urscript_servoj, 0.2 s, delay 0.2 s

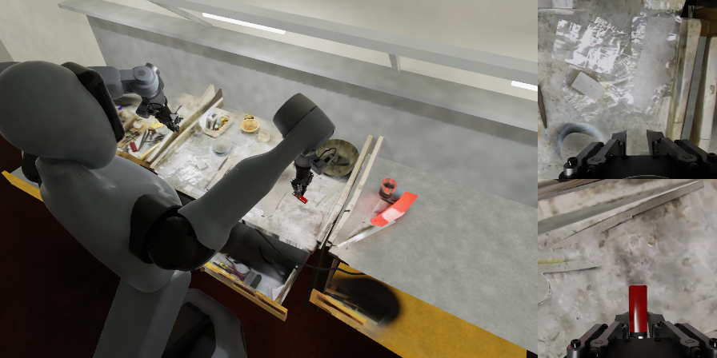R joints -121 -70 51 83 -101 26 36, 530 -236 66, 0 0 -100, -96 26 0, 20. L joints 121 21 -87 -110 22 -37 64, 482 333 179, 29 7 -95, -17 99 2, 22. Camera -191 -534 1009, 57 35 -74, 52 -85 0
servoj([-2.1119, -1.2139, 0.8856, 1.4431, -1.7670, 0.4517, 0.6264]) # right
rq_move(199) # right
servoj([2.1078, 0.3639, -1.5124, -1.9133, 0.3899, -0.6465, 1.1227]) # left
rq_move(191) # left

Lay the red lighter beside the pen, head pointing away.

servoj([-2.0778, -1.2608, 0.9811, 1.5359, -1.2134, 0.7600, 0.2598]) # right
rq_move(255) # right
rq_move(187) # left
